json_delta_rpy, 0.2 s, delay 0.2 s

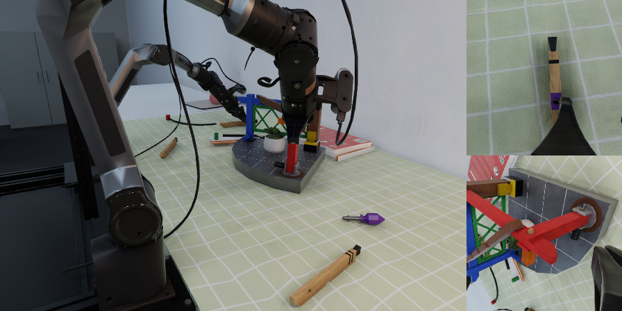R 342 -200 181, 48 52 -71, -49 -51 -71, 0. L 565 436 41, 68 -8 -73, -15 -99 -4, 40. Camera -46 -676 337, 42 84 -34, 89 -45 0

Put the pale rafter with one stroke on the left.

{"left": {"position": {"x": -2.0, "y": 2.7, "z": -4.7}, "rotation": {"roll": -0.5, "pitch": 0.6, "yaw": 0.3}}}
